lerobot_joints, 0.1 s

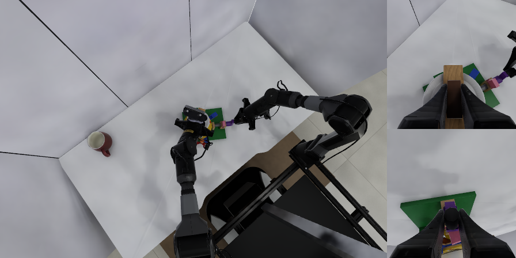R joints 9 100 -44 53 37 89, 290 -162 78, 14 51 -85, -83 52 18, 17. L joints -32 104 -79 -34 32 50, 387 -4 210, 37 -59 -72, -85 -53 0, 16. Camera 240 140 1022, 15 -12 -98, -63 -78 0
{"right_j1.pos": 9.4, "right_j2.pos": 100.1, "right_j3.pos": -43.8, "right_j4.pos": 52.8, "right_j5.pos": 36.6, "right_j6.pos": 89.4, "right_grip.pos": 17, "left_j1.pos": -31.9, "left_j2.pos": 104.4, "left_j3.pos": -79.5, "left_j4.pos": -34.1, "left_j5.pos": 32.3, "left_j6.pos": 50.4, "left_grip.pos": 16}

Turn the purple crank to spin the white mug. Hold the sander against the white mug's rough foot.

{"right_j1.pos": 8.0, "right_j2.pos": 99.7, "right_j3.pos": -46.2, "right_j4.pos": 53.0, "right_j5.pos": 35.5, "right_j6.pos": 90.3, "right_grip.pos": 2, "left_j1.pos": -31.9, "left_j2.pos": 104.4, "left_j3.pos": -79.5, "left_j4.pos": -34.2, "left_j5.pos": 32.3, "left_j6.pos": 50.5, "left_grip.pos": 0}
